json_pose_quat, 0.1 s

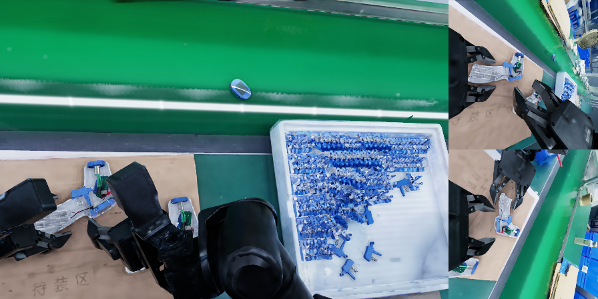R 318 95 70, 50 29 -82, 50 -86 1, 63. L 325 183 24, 25 -68 -69, -94 -34 0, 55. Camera 163 196 856, 30 -33 -89, -10 -94 32
{"right": {"position": [0.318, 0.095, 0.070], "rotation": [0.076, -0.920, -0.249, -0.292], "gripper": 0.063}, "left": {"position": [0.325, 0.183, 0.024], "rotation": [0.224, 0.753, -0.529, 0.321], "gripper": 0.055}}

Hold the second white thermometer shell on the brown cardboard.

{"right": {"rotation": [0.076, -0.920, -0.250, -0.292], "gripper": 0.064}, "left": {"position": [0.324, 0.185, 0.022], "rotation": [0.225, 0.754, -0.529, 0.319], "gripper": 0.012}}
